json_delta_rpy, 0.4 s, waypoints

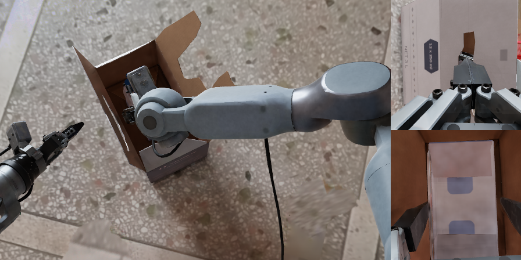R 511 32 120, 37 6 -93, 17 -99 0, 79. L 462 174 272, 49 -68 -55, 10 -59 81, 0. Camera 131 32 1329, 23 -7 -97, -30 -95 0

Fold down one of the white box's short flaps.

{"right": {"position": {"x": 4.6, "y": -0.2, "z": 69.1}, "rotation": {"roll": -0.3, "pitch": 0.3, "yaw": 0.2}, "grip": 0.38}, "left": {"position": {"x": -0.1, "y": -0.3, "z": 0.3}}}
